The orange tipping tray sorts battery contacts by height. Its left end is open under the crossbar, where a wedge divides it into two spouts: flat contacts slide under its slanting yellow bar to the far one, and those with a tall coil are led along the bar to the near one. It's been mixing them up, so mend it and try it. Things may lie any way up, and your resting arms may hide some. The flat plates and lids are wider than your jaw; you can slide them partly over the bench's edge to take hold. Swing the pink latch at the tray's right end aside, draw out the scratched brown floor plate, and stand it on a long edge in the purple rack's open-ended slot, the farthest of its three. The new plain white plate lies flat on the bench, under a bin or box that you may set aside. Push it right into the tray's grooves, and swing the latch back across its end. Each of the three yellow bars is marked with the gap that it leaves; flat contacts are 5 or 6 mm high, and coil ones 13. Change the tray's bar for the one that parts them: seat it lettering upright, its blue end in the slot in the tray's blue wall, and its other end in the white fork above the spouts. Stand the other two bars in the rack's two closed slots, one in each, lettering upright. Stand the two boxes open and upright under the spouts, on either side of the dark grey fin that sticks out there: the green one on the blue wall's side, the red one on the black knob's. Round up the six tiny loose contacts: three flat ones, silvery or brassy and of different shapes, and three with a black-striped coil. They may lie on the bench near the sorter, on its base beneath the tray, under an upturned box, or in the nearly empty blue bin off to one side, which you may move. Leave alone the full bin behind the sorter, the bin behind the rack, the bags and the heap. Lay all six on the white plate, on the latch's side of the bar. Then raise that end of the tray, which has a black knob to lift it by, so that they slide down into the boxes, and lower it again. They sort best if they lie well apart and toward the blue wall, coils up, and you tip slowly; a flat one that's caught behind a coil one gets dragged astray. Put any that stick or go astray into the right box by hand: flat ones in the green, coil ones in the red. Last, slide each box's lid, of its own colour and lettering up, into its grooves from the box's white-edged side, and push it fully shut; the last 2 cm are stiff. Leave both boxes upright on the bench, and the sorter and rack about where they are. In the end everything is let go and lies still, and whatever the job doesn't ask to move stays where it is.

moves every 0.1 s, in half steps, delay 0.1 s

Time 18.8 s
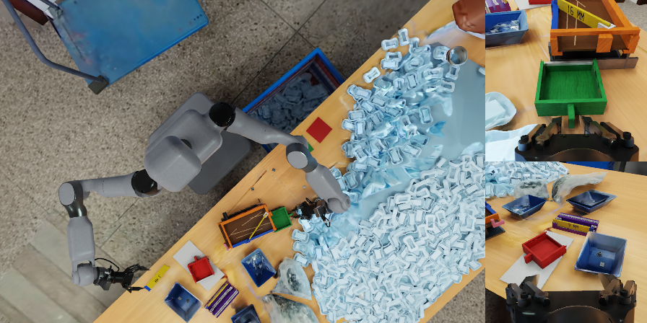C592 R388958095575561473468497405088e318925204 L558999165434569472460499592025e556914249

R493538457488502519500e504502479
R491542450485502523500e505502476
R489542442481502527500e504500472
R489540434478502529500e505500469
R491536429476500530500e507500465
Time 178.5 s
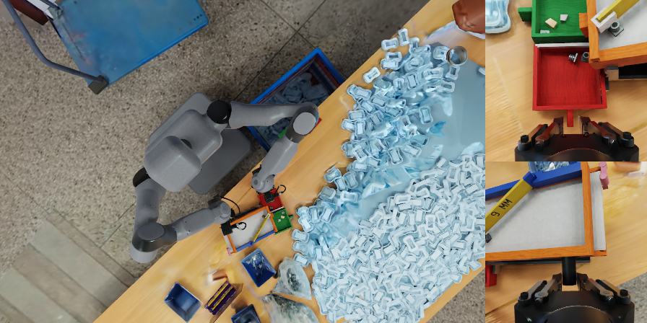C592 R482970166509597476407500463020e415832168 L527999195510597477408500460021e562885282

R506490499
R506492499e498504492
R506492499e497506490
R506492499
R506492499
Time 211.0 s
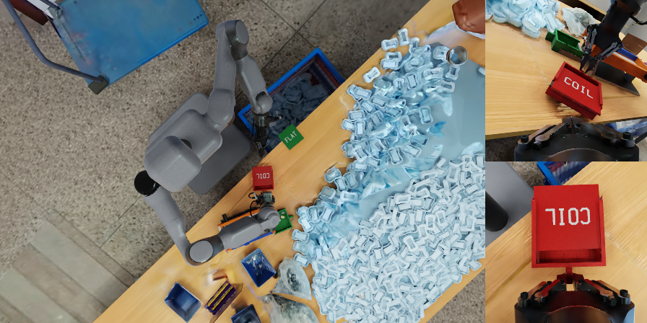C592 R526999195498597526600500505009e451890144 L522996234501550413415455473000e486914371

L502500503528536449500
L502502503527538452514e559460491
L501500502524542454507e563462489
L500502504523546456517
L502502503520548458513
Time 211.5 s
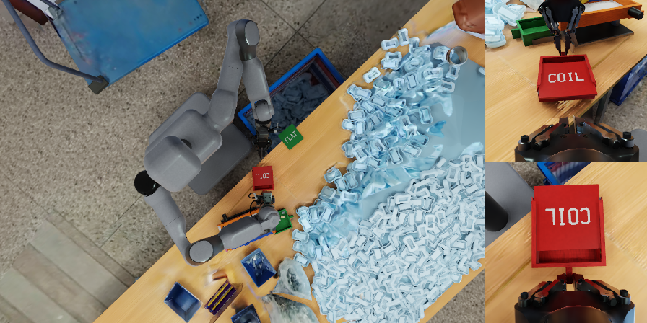C592 R525999195498597526600500505009e451890144 L521997235499570429400505506009e500906369

L504502502519552461526
L503502505520554463518
L506500503518554464526
L504500502516554465517e563482470
L505500501515556466511e564484467
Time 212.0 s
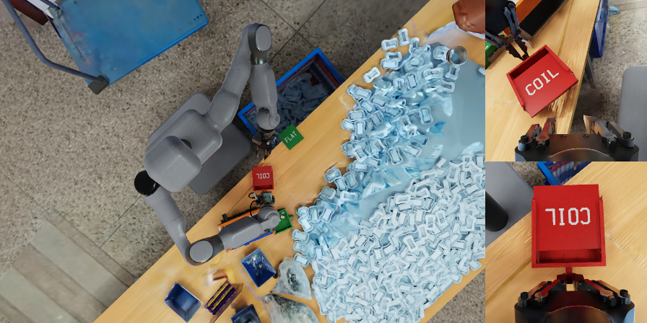C592 R525999195498597526600500505009e451890144 L522997236494581442419530550043e513903364

L501502502516558468500
L505502501516558468500
L505502501517558469500
L504500500515558470500
L507498496511560471500
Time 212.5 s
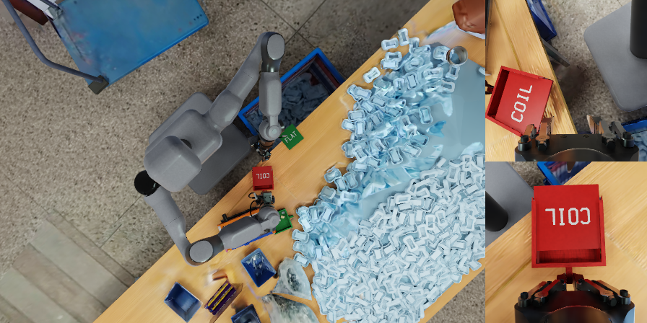C592 R525999195498597526600500505009e451890144 L522998238492591459467537587049e528902356

L508500498509562472500
L507500500510560473500
L507500500511560475500
L506500499509562476500
L508500498507562477500
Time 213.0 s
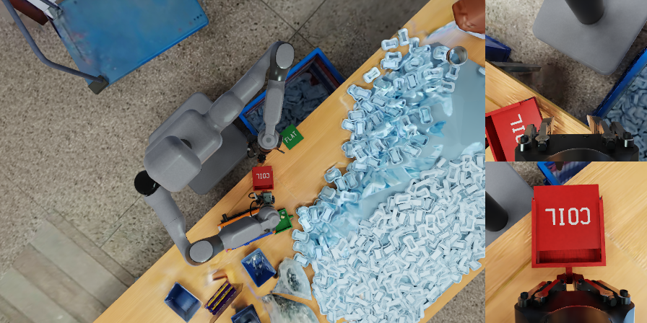C592 R525999195498597526600500505009e451890144 L523997238495596471529529591049e538904347

L506500499506562478500
L506500499504564479500
L504500500505564481500
L502500499505556485500
L501500497503548489500
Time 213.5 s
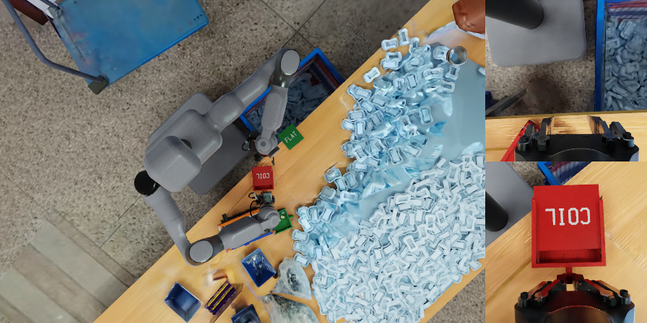C592 R525999195498597526600500505009e451890144 L524997238499598478579514559049e544904341

L502502499502532492500e506512494
L503502501502518496500e504508495
L499504503502514499500
L502502499501514497500
L503502501502524496500
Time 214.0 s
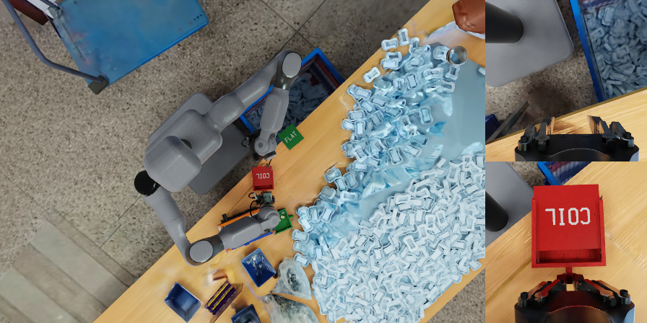C592 R525999195498597526600500505009e451890144 L524996237500598479592508539049e546902337

L505502501503532494500
L513506502506542490500e518368436
L520510502507548484500e515376424
L523514491506524490500
L511518475
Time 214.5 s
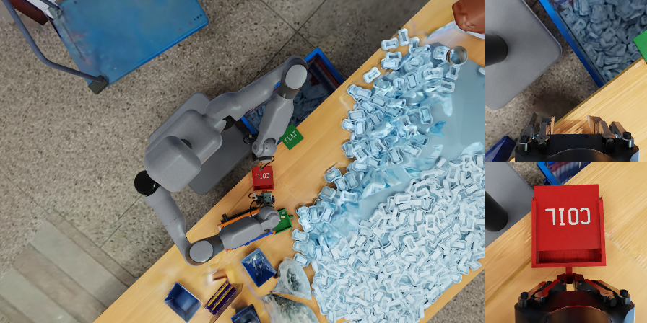C592 R525999195498597526600500505009e451890144 L523997235501598480600501509049e550880324

L511514468e515446415
L509506467e508440414
L513502474
L511502475
L507504477e497466444
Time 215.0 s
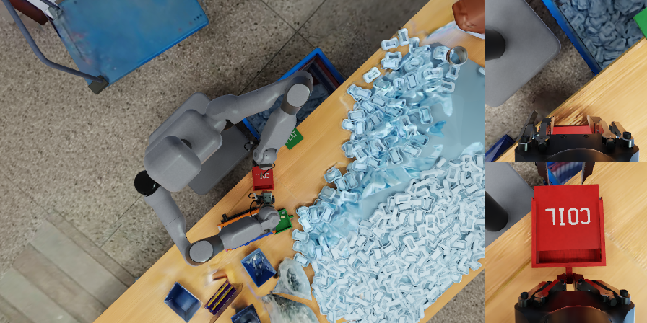C592 R525999195498597526600500505009e451890144 L524999227501598481600501508049e553869308

L508504474e495460440
L514502480
L512502481
L506502487e496486474
L505502492e496486481
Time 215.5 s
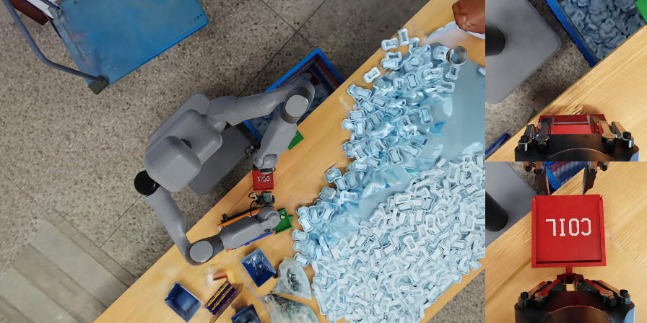C592 R525999195498597526600500505009e451890144 L524999223500598481600501508049e552863298

L507500496
L508500498
L507500496
L507500496
L507502496
L507502496
L507502496
L507502496
L507500496
L505500497
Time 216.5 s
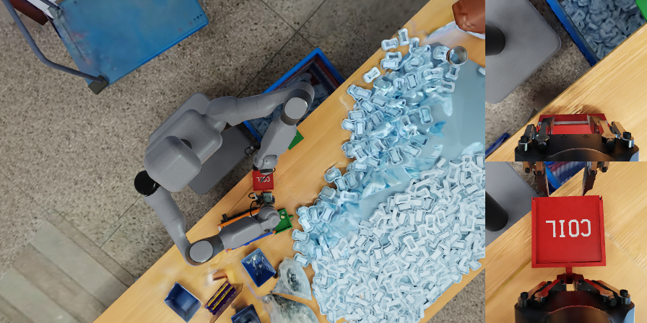C592 R526999195498597526600500505009e451890144 L524999223500598481600501508049e552862296

L505500497
L505500497
L505500497
L505500497
L504500495
L504500495
L504498495e494486485
L504498495e494486485
L504498495
L504498495
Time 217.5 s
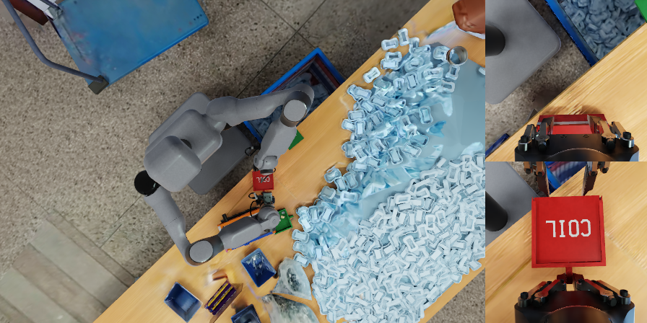C592 R526999195498597526600500505009e451890144 L525999222500598482600501508050e551860294

L502498496
L502498496
L504498495
L504498495
L502498496
L502498496
L504498495
L504498495
L502498496
L504496491
L504494486
L503494485e491482477
L504494484e489478477
L506492483
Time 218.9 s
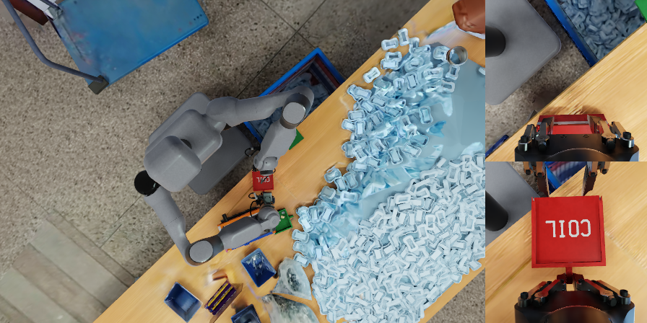C592 R525999195498597526600500505009e451890144 L524999222500599483600501508050e550858292

L506492483
L504492484
L504492484e494492494
L504492484e494492494
L505494485
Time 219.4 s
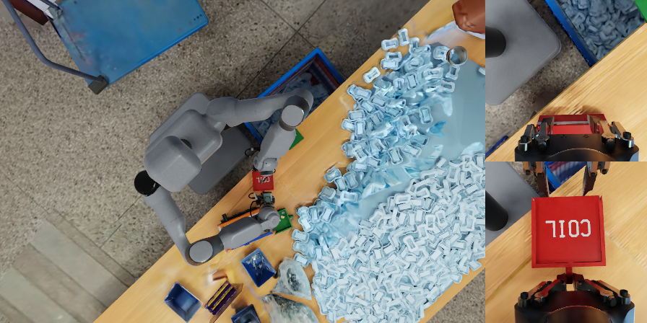C592 R525999195498597525600500505009e451890144 L524999222500599484600501508050e549856290

L505494485
L505494485
L505492485
L505492485
L505494485
L505494485
L505494485
L505494485
L505494485
L505494492
L504494502
L502492508
L499492514e489488513
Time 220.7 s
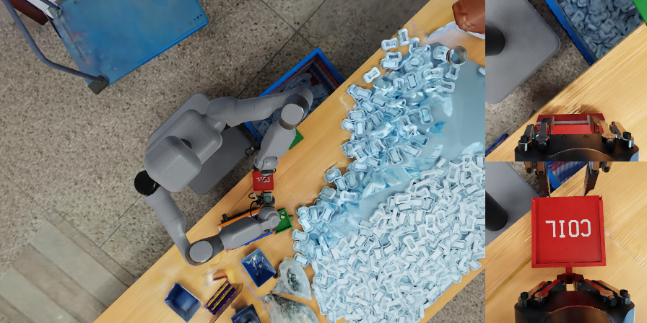C592 R525999195498597526600500505009e451890144 L525999222500598482600501509050e548856292

L499490510e487482505
R502500496 L497488506
R501500495 L496490505
R501500495 L493494504
R501500495 L493498500e493488483
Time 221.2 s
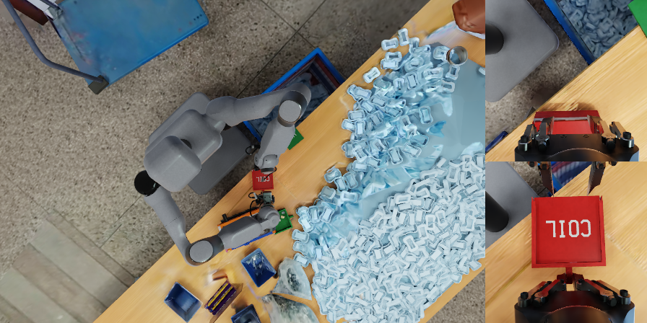C592 R525999196498596526600501506009e451890144 L526996223501598481600501509050e546853293

R501500495 L494500494e492486475
R501500495 L498502492
L500502488
L499500491
L499498491
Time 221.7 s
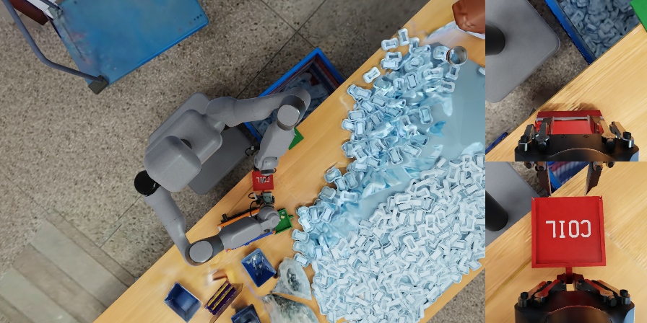C592 R525999195498597526600500505009e451890143 L525997222501598482600501509050e545851290

L499498494
L499498494e497494490
L499498494e495494491
L500498493
L501498495
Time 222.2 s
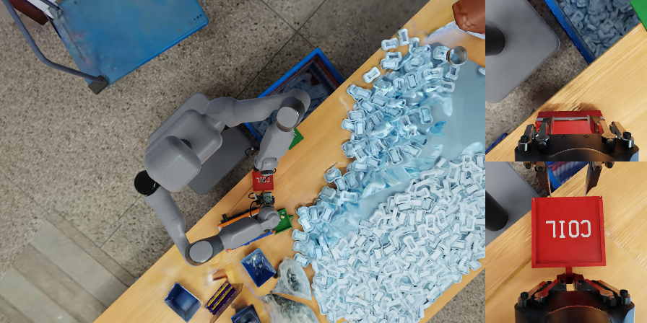C592 R525999195498597526600500505009e451890143 L525997222501598482600501508050e545850289

L501498495
L500498496
L499498494
L500498493
L501498495
L500498496
L499498494
L500498493
L499490510
L499484526
L502462522500492500500
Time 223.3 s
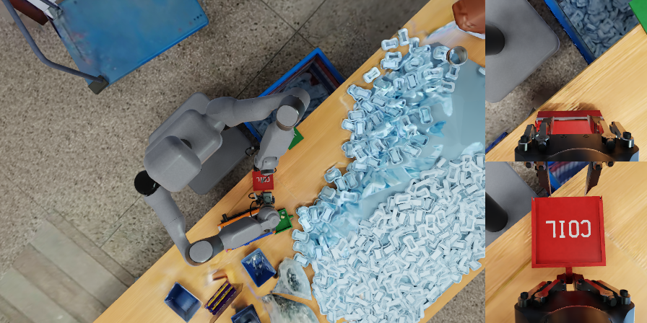C592 R525999195498596526600500505009e451891143 L526995223501598481600500509050e543849290

R500500496 L502444515504484502500
R500484496e489512490 L526460469502462503500
R499466494e484506489 L542488433503442505500
R491432484 L554504415505434504493
R478406471 L552506411505434504493
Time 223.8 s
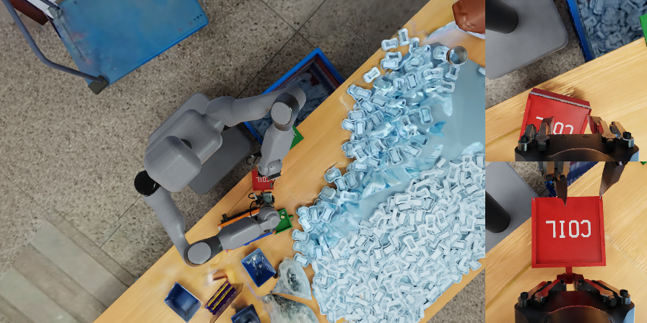C592 R524996195497596526600501506009e448890142 L531988217503599484591504542049e540845288

R465396453496500498492 L554506410505434504491e513522416
R452402447 L556506409505432504495e520534423
R433422433497500499491 L557506408505432504494
R410442423498500504489 L576506411507430500494
R412460417497500502491e401452486 L558504405503432505493e516548433
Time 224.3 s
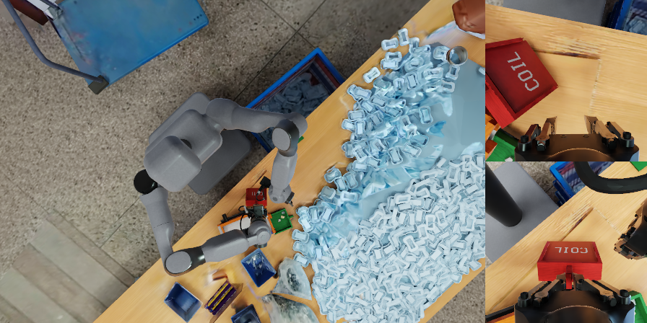C592 R510973180498597525600500505009e428877136 L545989193505600493542505591038e542851264

R414466409496500500492e399452494 L553506409503432505495e525560439
R409474405496500500492 L550508408501430506494
R409484400 L549506406501432506500
R409492400 L548506412504438507494
R409496400e408480510 L545506418503442505500e515580447
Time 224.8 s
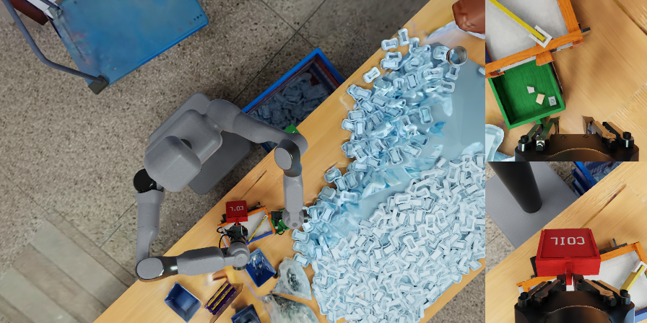C592 R490966160499597524600500507009e405872134 L556990174503600498486502599030e544862249

R401506403497502502491e414476516 L533504441502458503500e519568470
R406506400496504500492 L514506461499474505500
R407514401 L506504483499488503500
R410520402e434502514 L499502494
R412530406496504500492e446496515 L496502500
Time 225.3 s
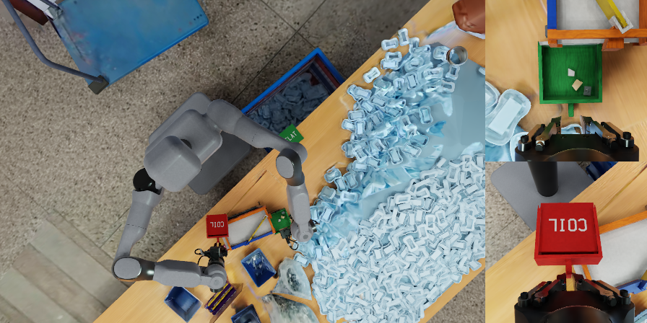C592 R465969134499597523600500507009e382873136 L562991163502600500460501592027e546874242

R409538405494504501492 L496502500e511514507
R418558416 L495502503e512516509
R430572428 L494504501
R445590446e497518495 L494504501
R456600456498502501492e508518490 L495504503
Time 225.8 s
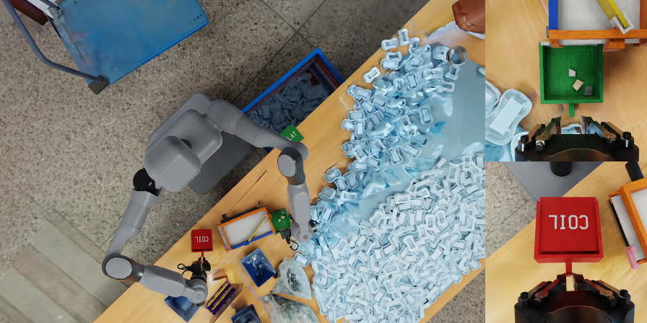C592 R448982116499598520600500506009e373877137 L562991163502600500460501592027e547875243

R469582474 L497502502
R480560486 L497502502
R490542492 L497502502e509512507
R492534495 L495502503e510514508
R495518496498502501518 L494504501
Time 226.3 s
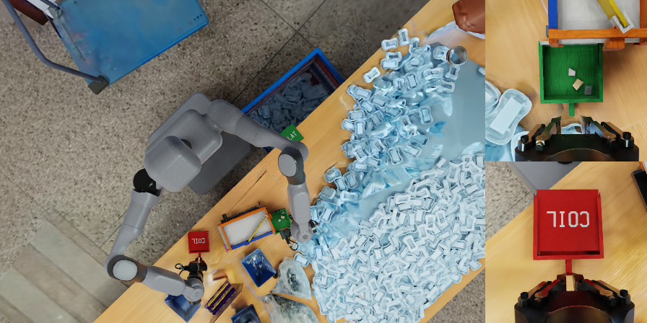C592 R443999112499598520600500506009e376881135 L562991163502600500460501592027e548876243

R495510499498502501518 L495504503
R500500500500500500514 L500500500
R500500500500500500500
R502498492
R499502494 L494504501
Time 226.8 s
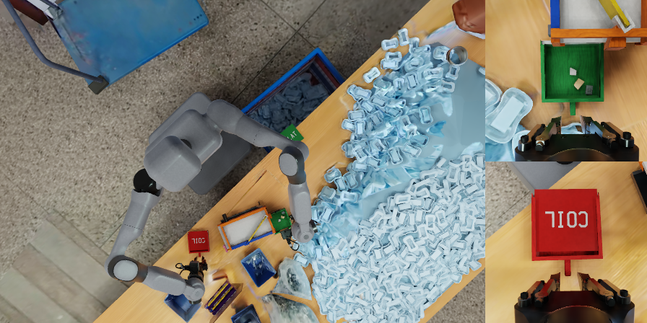C592 R444998112499598520600499506025e376881135 L563990162502600500460501591027e548877243

R498502497 L494504501
R497502495 L497502502
R497500495 L497502502
R498500497 L497502502
R497504502503500501500 L497502502
R495506508505500501500 L497502502
R492508507506500503500 L497502502
R492508507508498502500
R494506501504500502475
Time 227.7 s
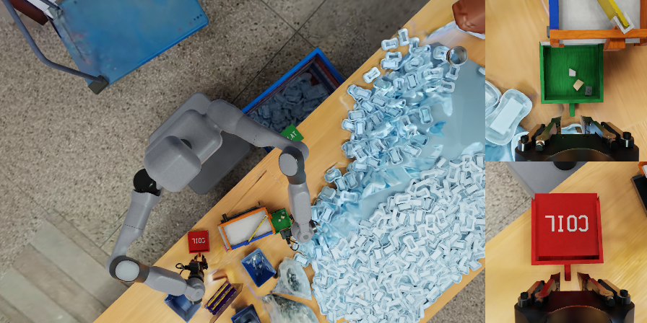C592 R444999115499597524600500507025e377881134 L562991163501600500460500592027e548877243

R495504496501502502475
R497500495498500501484
R495500496498500501492
R495500496498500501492
R497502495500502500492
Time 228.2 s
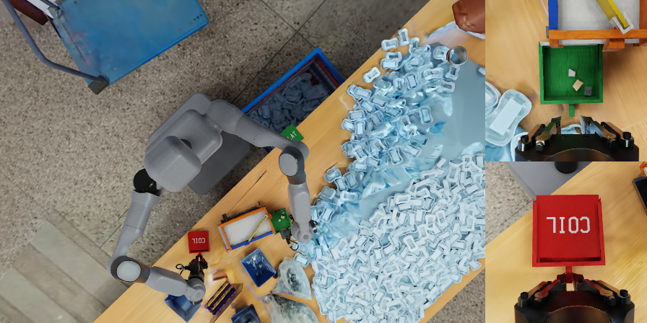C592 R444999115498597525600500507009e378882134 L562991163501600500460500592027e548877243

R500500504500510500492
R502498515498518501492
R506498534498532501492
R510498548500544500492e456510512
R507502543503534501492e464512510
R508502533502522499492
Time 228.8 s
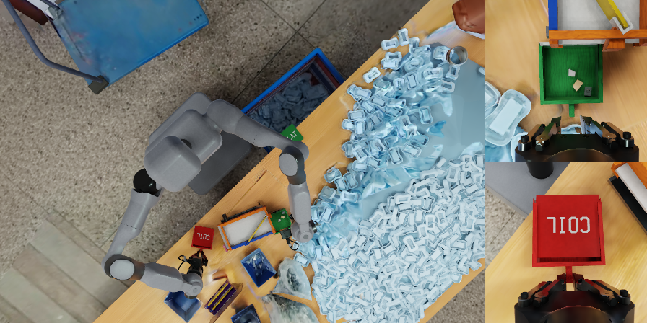C592 R446999122504597525598500481009e372882136 L562991163501600500460500592027e548877243

R504500514500512500492
R499500505
hold
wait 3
L498512501
L497526502
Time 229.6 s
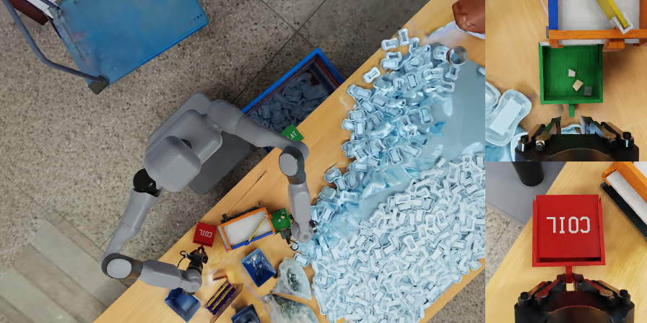C592 R447999125506597525597501474009e370883136 L562991163501600500460500592027e548878243

L495544503
L496552505
L496546505e514538504
L498534501e515536505
L496516498498500501473
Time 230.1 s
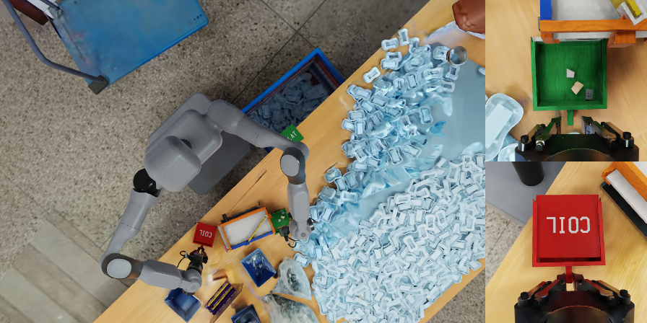C592 R446999125506597525597501474009e370883136 L561999164502600501460500592027e550883243

L501504497499500498473
L503498498499498498484
L500498500500500500491
L499498498500500500491
L499498498500500500491
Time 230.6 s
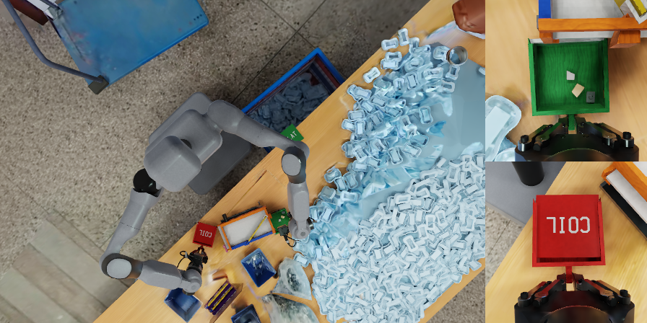C592 R446999125506597525597501474009e370883136 L561999163502600500460501592009e550885243

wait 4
L500486500502500492491
L503474501507500484491
L515456503508502479491
L530448508508502474491
L534450526506500483491e502472520
L523458540501502495491e518480543
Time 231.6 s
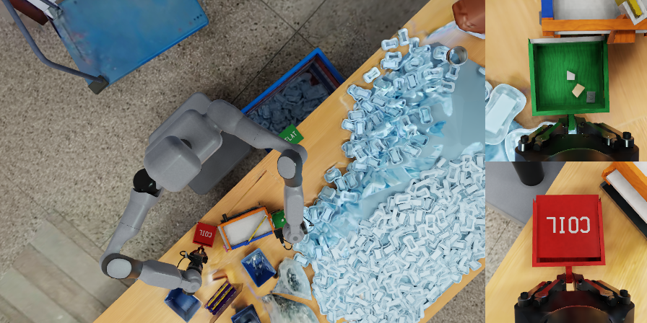C592 R446999125506597525597501474009e370883136 L565993166518598507461501592009e548877243

L517462545496516498491
L513458546492532495491
L509458543491550493491
L511460542490562492491
L494466541494568490491e519480600
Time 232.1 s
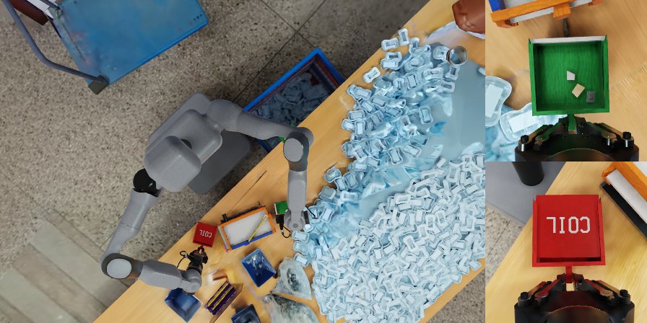C592 R446999125506597525597501474009e370883136 L570984176522598496487507599009e552870259

L476472542496568489491e517492597
L451484538501570490491
L442490539504570491491
L430502539510568494491
L424512540514568496491e510514536
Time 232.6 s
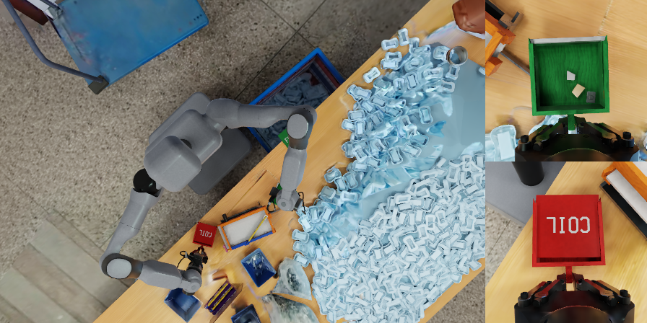C592 R446999125506597525597501474009e370883136 L562979185524595482549504587009e555866277

L414522532517568502491e513526518
L408534529520566507491
L401544517519566509491
L399550510522566513491
L404554503523560515491
